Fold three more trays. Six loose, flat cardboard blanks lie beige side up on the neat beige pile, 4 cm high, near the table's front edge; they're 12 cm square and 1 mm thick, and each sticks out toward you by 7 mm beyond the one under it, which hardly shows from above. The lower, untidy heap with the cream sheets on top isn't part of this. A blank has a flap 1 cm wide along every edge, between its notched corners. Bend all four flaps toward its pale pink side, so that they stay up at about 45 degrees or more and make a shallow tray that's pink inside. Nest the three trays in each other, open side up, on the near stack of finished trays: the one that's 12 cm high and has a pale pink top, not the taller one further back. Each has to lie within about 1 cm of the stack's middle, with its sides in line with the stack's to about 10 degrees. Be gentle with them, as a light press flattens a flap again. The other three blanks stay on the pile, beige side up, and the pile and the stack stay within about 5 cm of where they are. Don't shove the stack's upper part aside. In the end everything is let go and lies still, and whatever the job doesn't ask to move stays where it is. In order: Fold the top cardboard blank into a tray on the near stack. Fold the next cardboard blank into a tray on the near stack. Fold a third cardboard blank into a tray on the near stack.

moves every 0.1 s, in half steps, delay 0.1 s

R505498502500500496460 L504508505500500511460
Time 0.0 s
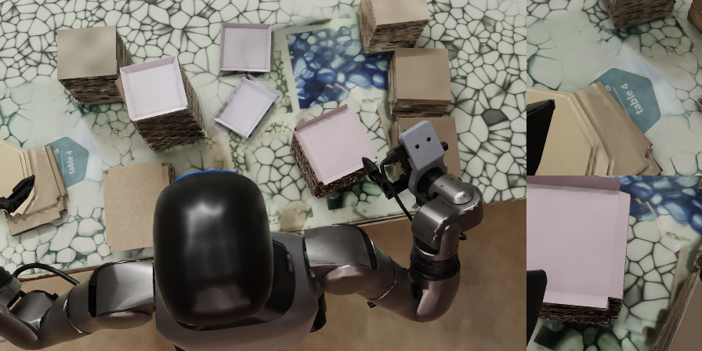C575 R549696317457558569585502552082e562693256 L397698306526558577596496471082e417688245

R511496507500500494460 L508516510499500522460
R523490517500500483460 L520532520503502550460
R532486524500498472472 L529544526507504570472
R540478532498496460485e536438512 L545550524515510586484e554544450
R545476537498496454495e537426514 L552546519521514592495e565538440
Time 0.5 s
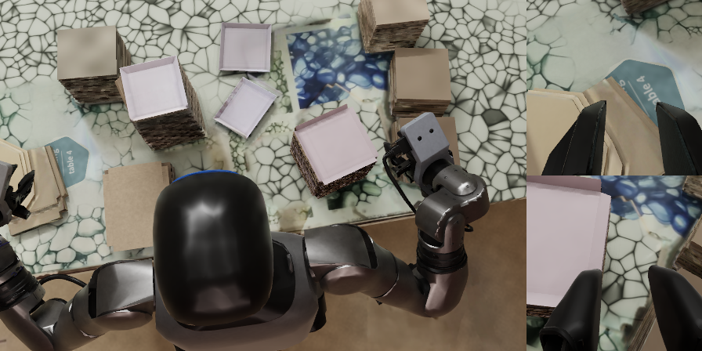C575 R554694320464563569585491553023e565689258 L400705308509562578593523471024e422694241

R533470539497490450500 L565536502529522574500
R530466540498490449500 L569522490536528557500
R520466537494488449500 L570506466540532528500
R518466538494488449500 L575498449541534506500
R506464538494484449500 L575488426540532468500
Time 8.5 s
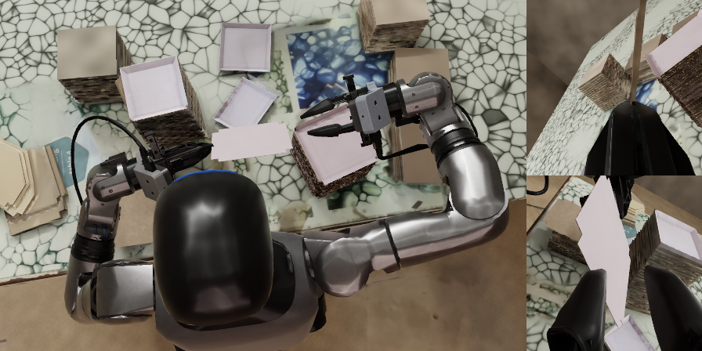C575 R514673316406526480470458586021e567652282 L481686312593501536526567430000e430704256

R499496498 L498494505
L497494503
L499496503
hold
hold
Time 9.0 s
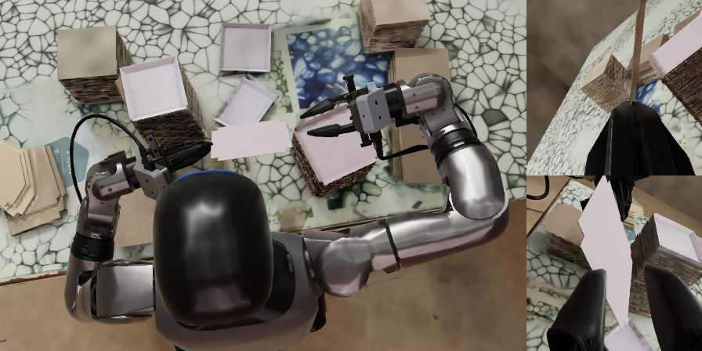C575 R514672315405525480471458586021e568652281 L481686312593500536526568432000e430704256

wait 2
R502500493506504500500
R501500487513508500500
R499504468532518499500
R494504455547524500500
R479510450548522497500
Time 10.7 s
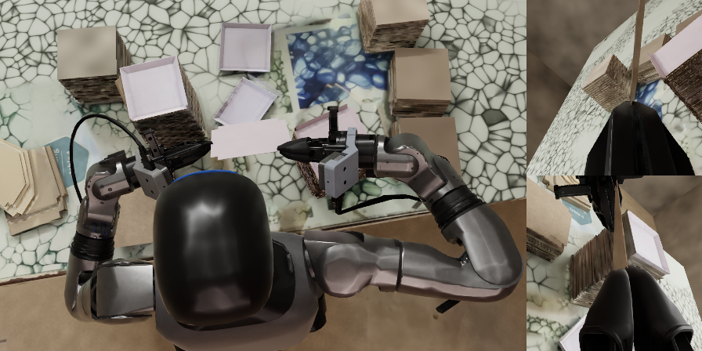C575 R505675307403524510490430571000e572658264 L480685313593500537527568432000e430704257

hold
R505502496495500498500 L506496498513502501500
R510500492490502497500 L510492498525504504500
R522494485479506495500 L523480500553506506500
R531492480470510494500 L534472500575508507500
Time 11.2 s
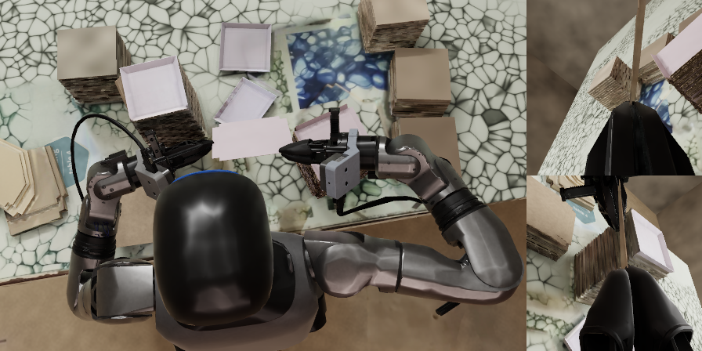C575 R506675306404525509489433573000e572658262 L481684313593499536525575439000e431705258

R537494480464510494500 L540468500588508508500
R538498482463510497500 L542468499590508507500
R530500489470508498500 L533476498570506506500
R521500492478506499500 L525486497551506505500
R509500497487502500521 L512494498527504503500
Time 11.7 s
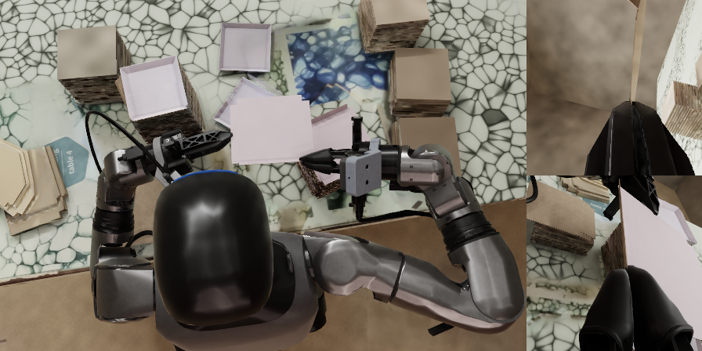C575 R513675303405530510494452587000e570657254 L489678314595485526518598490000e438707267

R504498499494500500521 L506498498511502500500
R503498501498500501514
hold
hold
hold
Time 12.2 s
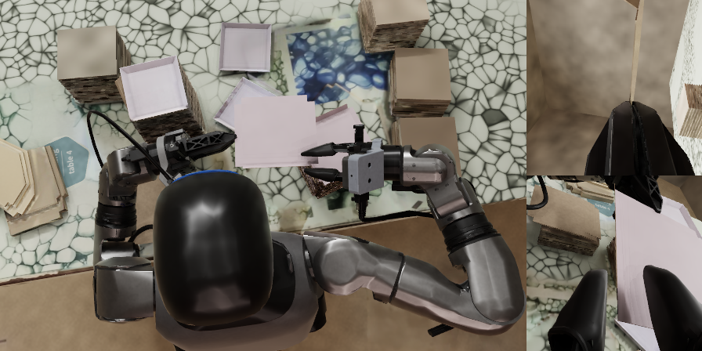C575 R514674302405530509494455589020e570656254 L490678313596485523516599499000e439707269

hold
R517500500
R532500501
R528480496493506494500 L487496499492508490500
R516460490489510487500 L473490495482518481500
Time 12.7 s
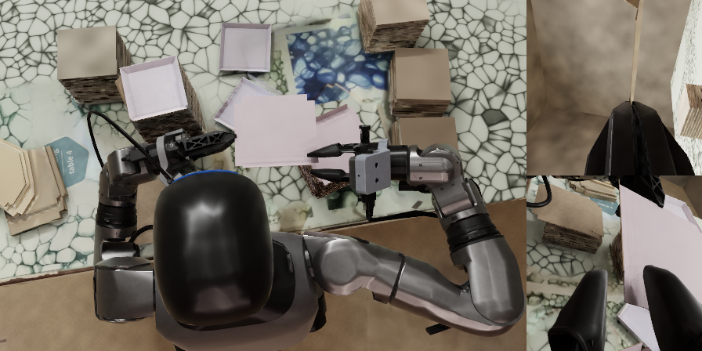C575 R517674302405531509494456590020e570656253 L490677313596484524517598498000e439707269

R486440490486508484500 L458484490474528471500
R459428492487500483500 L451480488472532465500
R438422499491490488500 L446478486468534460500
R428422507493484492500 L443476485467536457500
R432426525499476503500 L445476484467536457500
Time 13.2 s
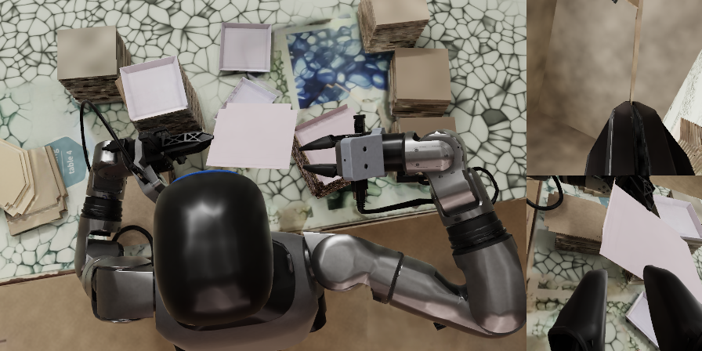C575 R511662300409542504488466593020e568649255 L481675312594467510534590473000e432703270

R441432541504472511500 L447478483468534459500
R462450542508476516500 L461482487476524470500
R482466537509484514500 L473486491485516478500
R499484526509496507500 L486492497494508489500
R504492516508500504500 L491496499499504496500
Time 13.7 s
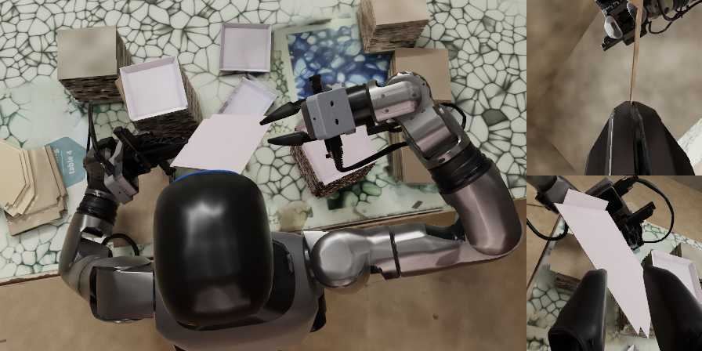C575 R499652306408535484472466590020e568648276 L473672309585447501546573449000e428701270

R505496509 L496498500
R505498507 L498496501
R505500507 L498496501
R505500507 L498496501
R505498507
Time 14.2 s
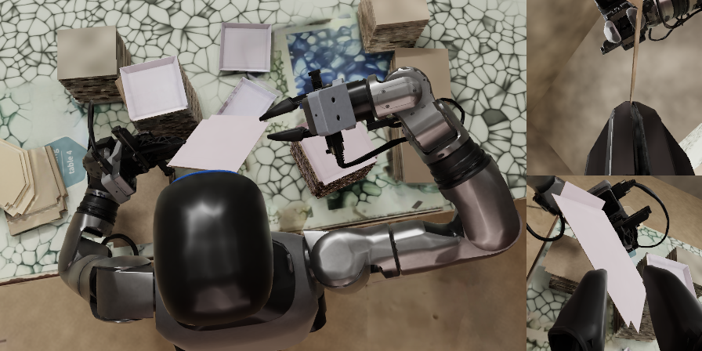C575 R500651307407534484472464589020e568648277 L472672309584446500546572447000e428700270

R501498504
hold
hold
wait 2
R503504503506498500500
R507508506515496499500
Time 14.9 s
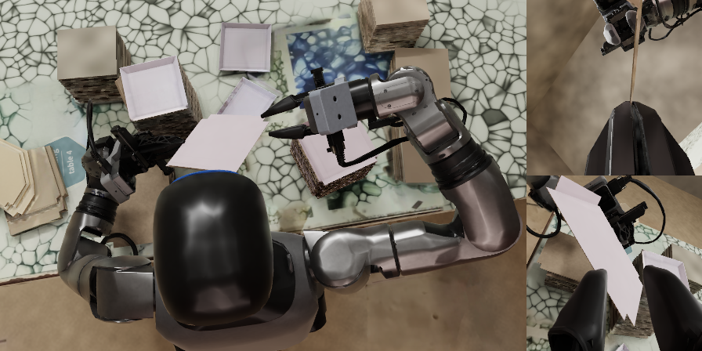C575 R500651307407534486473462589020e568648276 L472672309584446500546572448000e428700270

R514518514534492500500
R519526523547490500500
R520532527558490500500
R519534529562488501500
R509536524556488503500
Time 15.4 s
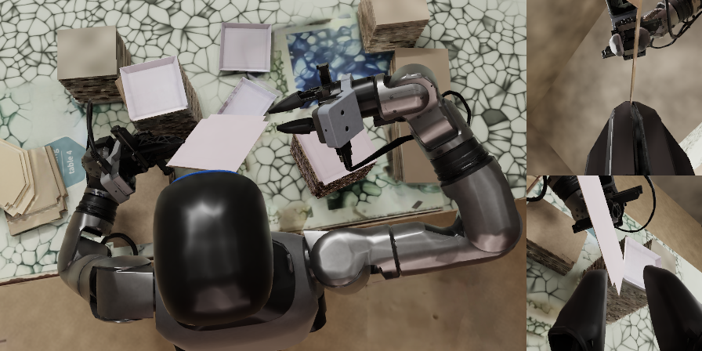C575 R503656311408538492468438572020e568648276 L472672309584446500546572448000e428700270

R497536520549488501500
R480532509532492501500
R469526503517496500500
R465522498
R464518496
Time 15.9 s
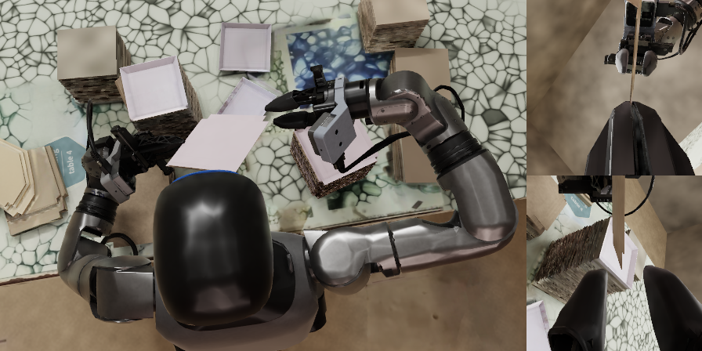C575 R501662315408539498465421550020e568649279 L472672309584446500546572448000e428700270

R478510498500498500479
R489504498498498501479
R495500498498498501492
R495498498
R497498497
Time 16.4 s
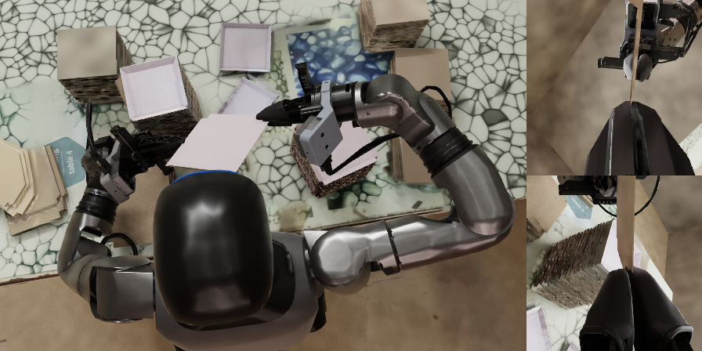C575 R498664315408539498465421550000e567649280 L472672309584446500546572448000e428700270

R497498497
R497496497502498499500 L502498499494504500500
R498496494503496497500 L503496501485508501500
R501494491510492492500 L503490503467522504500
R504494488515490488500 L502484506453532505500
R506492483520486484500 L503480508440540505500
R505488479524484483500 L503478508434544505500
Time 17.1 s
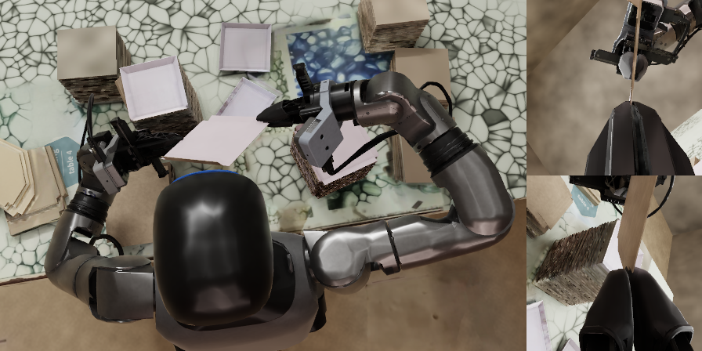C575 R498663314410544496459420545000e567649280 L471670309586449499537562431000e424696270

R503488480522482484500 L505478507434542505500
R501486480520482484500 L503480508437540504500
R501488485515486488500 L502486506452530503500
R500490487510490492500 L503488503467522502500
R500494494504494499521 L501492502483510500500
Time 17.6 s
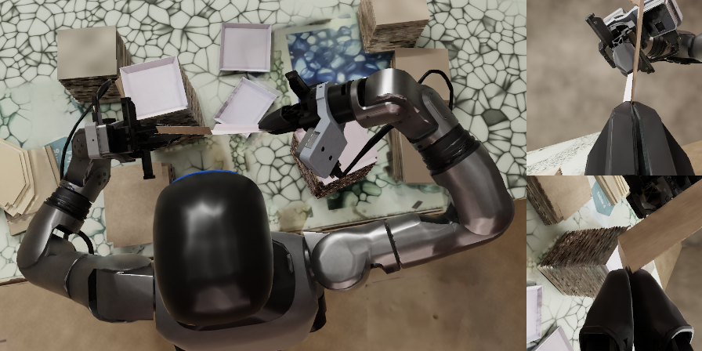C575 R499661310417555494446421528000e567649281 L472666311588452497511527404000e418689270

R499496496502496499521 L501496502494504500500
R500496500501498502514
R501498504
R501496504
hold
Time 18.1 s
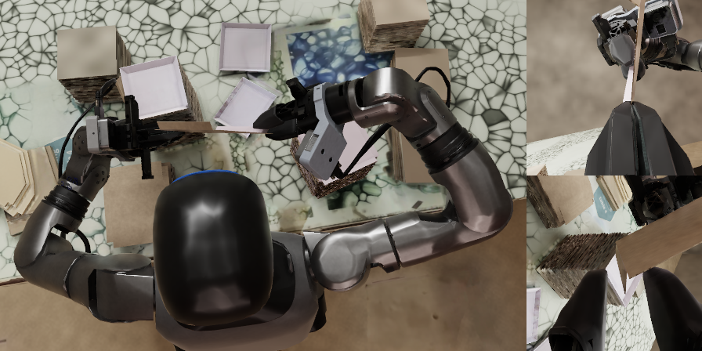C575 R498660309417556492444421525020e566649282 L472665311588452496508522403000e418688271

hold
R514488497
R530478493
R548474510510500511500 L504492518521492509500
R557476528519498523500 L511486534538486522500
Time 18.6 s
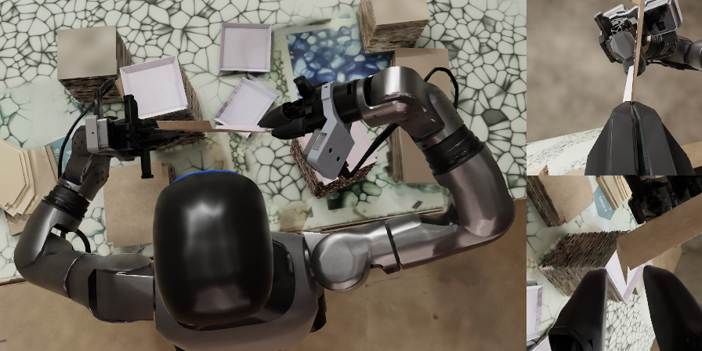C575 R501658309417555492445420525020e567649281 L472665311588452496508523403000e418687272

R556488548510504533500 L519484551558478536500
R550490556497510539500 L522488560567472543500
R543490554471514543500 L525488561570468545500
R537486548453516545500 L526488559570468547500
R530482534435516539500 L522490549561472539500
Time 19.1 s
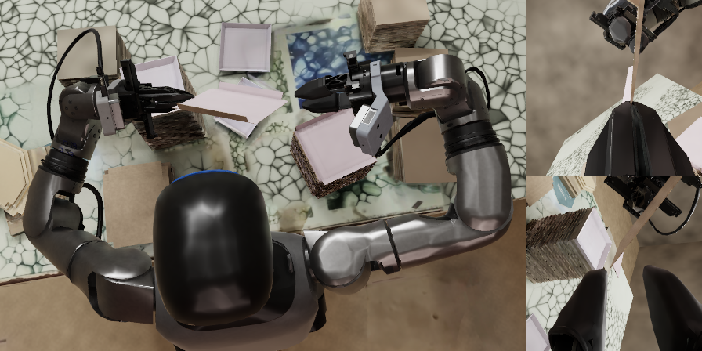C575 R512655319405532496469411532020e567650281 L477659322598479495510566426000e421683283

R527480520428512531500 L521492539552476532500
R516484509439508520500 L512498526534484522500
R511490500454504513500 L508500516520490514500
R505498496476502505500 L503500509509494507500
R503502497488500502500 L502500506505498502500
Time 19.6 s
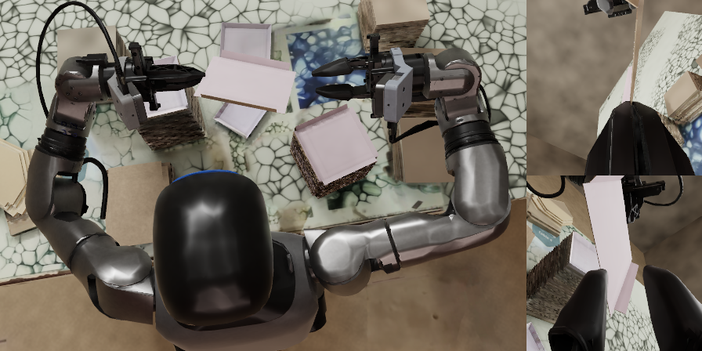C575 R516652323401512495488427568020e567651282 L480658328600498504504586449000e424678289

R501502497
hold
hold
hold
hold
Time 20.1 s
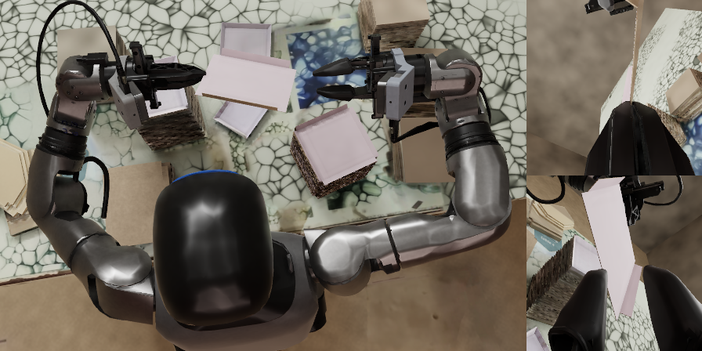C575 R516652323401511495489429570020e567651281 L480658329600499505504587450000e424678289

hold
hold
hold
R499502498501506497500
R499502496505512496500
R495510493511524490500
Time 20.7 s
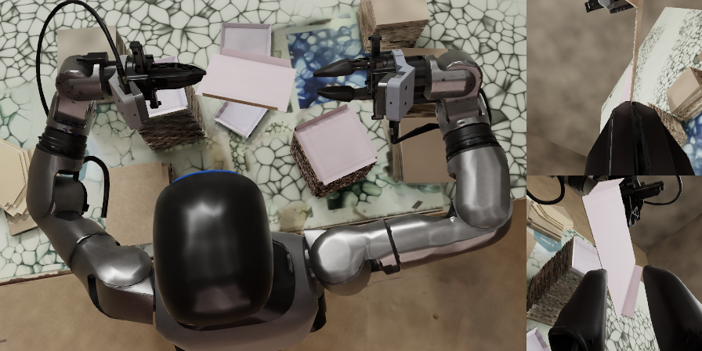C575 R516651323401511497490429570020e567650279 L480658329600499505503587451000e424678289

R492514490517534487500
R491518486522546484500
R486520484523550481500
R480524486526556478500
R474522488530558476500
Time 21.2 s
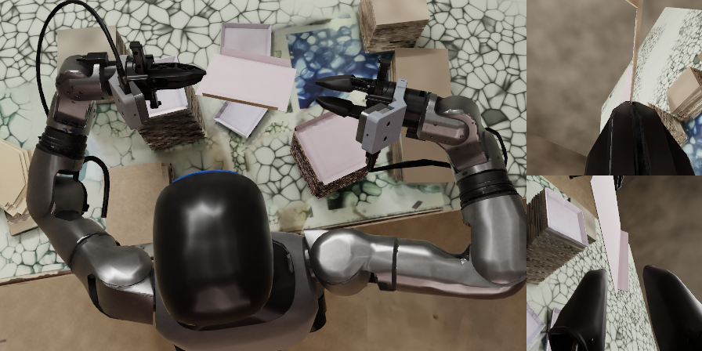C575 R516653321407518533506421561020e569646264 L480658329600499505503587451000e424678290

R467524502523544481500
R458524513514528486500
R461518521506512493500
R470514522504506494500
R485508516503502497480
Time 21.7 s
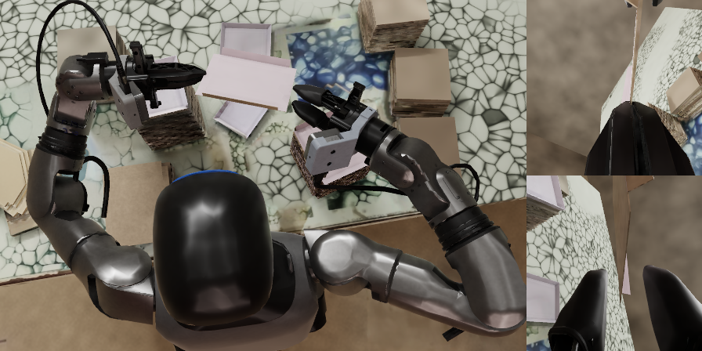C575 R509657322421520557512413548020e567644254 L480658329600499505503587451000e424678290

R495504510503502497480
R501502504501502497492
R501504504
R501504504
R501504504
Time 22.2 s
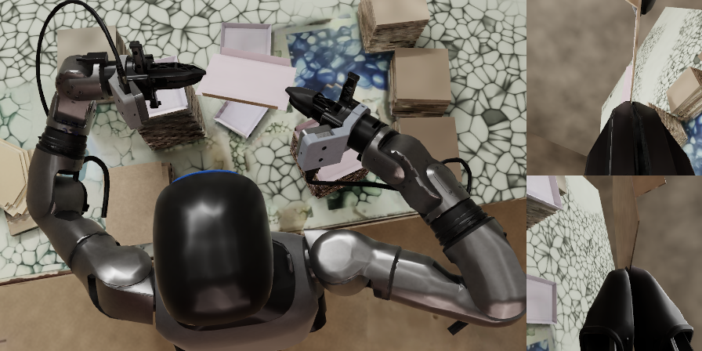C575 R507657323421521558512413547000e567644257 L480658329600499505504587451000e424678290

R506514498502494493500 L506510493503502509500
R511524494502490489500 L510518488507504519500
R522552485505476473500 L522542473518510544500
R531574480508464459500 L531562463525516563500
R542588476512456445500 L543578454528518577500
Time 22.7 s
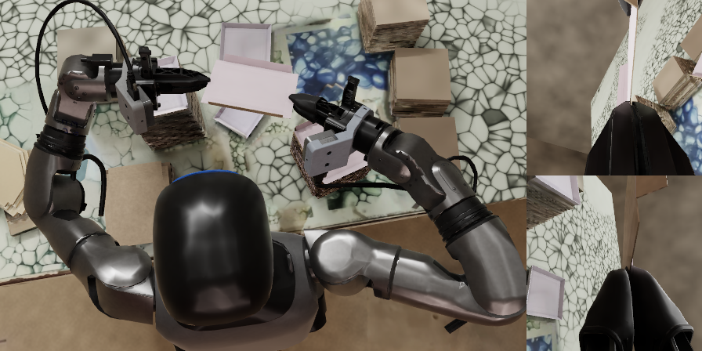C575 R510663322419528551499411546000e568645258 L482662327599515503488589457000e424676290

R549594476514452435500 L549584452529518583500
R553588476518454427500 L557584451529514583500
R555582482520456422500 L558582455527512580500
R557568486522460421500 L560578461523506575500
R554560491526462420500 L558574468520502572500
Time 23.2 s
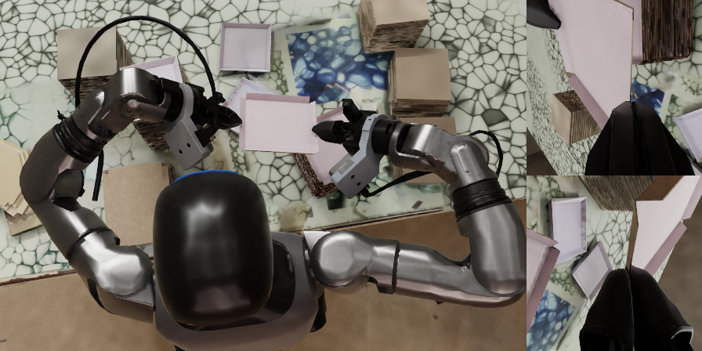C575 R520682316429564529441423525000e569648262 L493678317572569502433571480000e427668295

R556546494528468430500 L559570474519494553500
R555542499529472440500 L556568479519488535500
R543530501524480461500 L546554485516488513500e544488520
R535522502518486479500 L537536491515488499500e528492511
R518512502510494492500 L520522497509494495500
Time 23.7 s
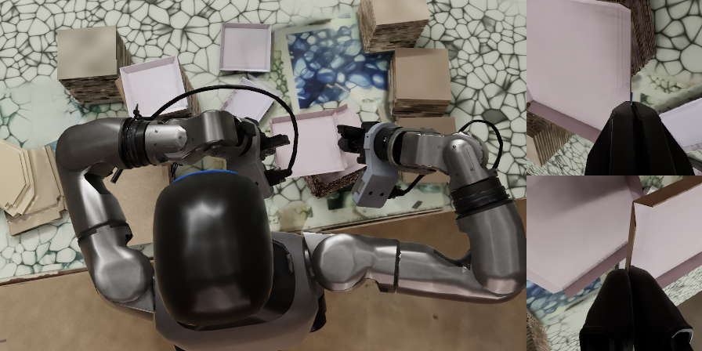C575 R532691315456584530411454497000e570650263 L505691312547587516414549485000e440663303

R509506501503498497500 L510512498
L503504501
hold
hold
R507502508503496501500 L509502501501496502500
R513504512505492502500 L516502503503490503500
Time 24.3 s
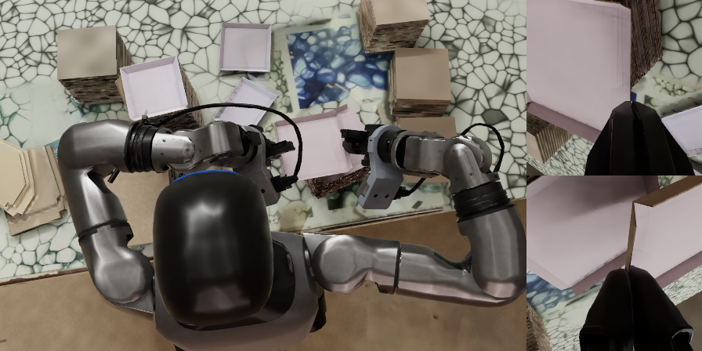C575 R533692315457584532410456494000e570651263 L507693311548586519415551485000e442662303

R523506521506484504500 L525502506507484506500
R529508526507482506500 L531504508507480506500
R531510525507482506500 L533504509508480505500
R530512523507484508500 L531506510508480505500
R528514524507484506500 L529506509508480505500
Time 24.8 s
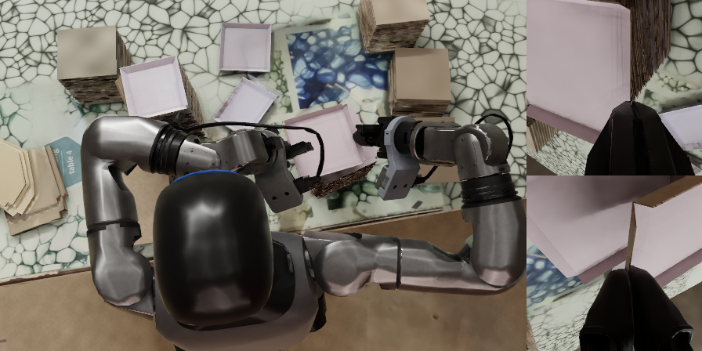C575 R538694319449581530414453481000e571654267 L512694312540587528415547477000e451660305

R525516523506484504500 L527508509507480506500
R525524523506482504500 L529516510508482504500
R529532526508482504500 L530524512508480505500
R520536520507486502500 L521530511507486502500e541502496
R512536515508492499500 L512534509504492500500
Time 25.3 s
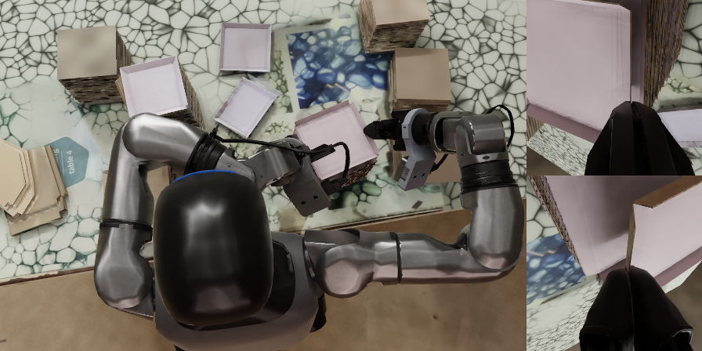C575 R543699323442577526420449469000e571656271 L519698313532587537416544468000e462659305

R503524508504496500500 L504524505
R500512504 L501514502
R500500504
R499498503
hold
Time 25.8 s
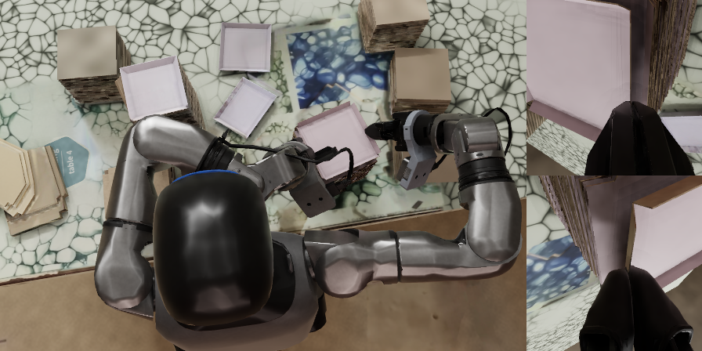C575 R544703324440576526421449467000e571655272 L520701314531587539417545468000e465660305

R497498503
hold
hold
hold
hold
R498498501502500499514 L499500498500500500514
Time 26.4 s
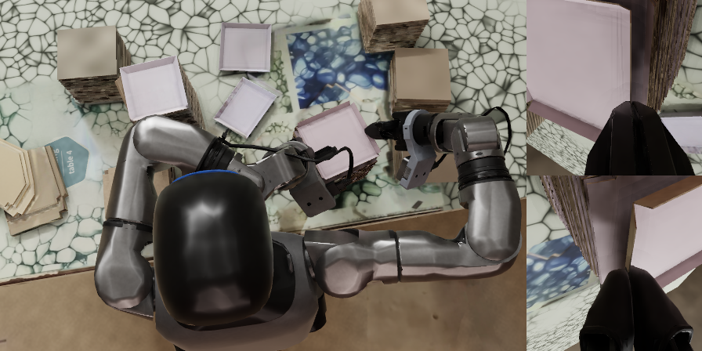C575 R544703325441576526421449467000e571655272 L520701314531587539417545467000e464660305

R500498500502500499514 L499500498500500500514
R499500498500500500510 L500500500500500500511
hold
hold
hold
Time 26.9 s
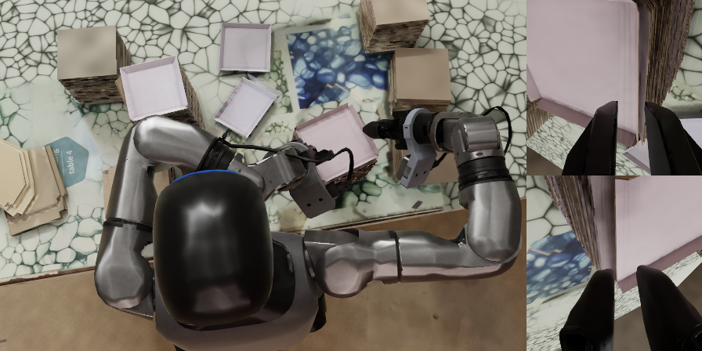C575 R545702325441576527420450466013e571655272 L520701313531587538416544468014e464660305

hold
R509490495 L494484496
R516480492 L490468489
R521468488501502502508 L482470492485490482507
R520462484501504502507 L477482496467484463507
R509464479501508504500 L472498504455476446500
R498470477500510504500 L474500505452474439500
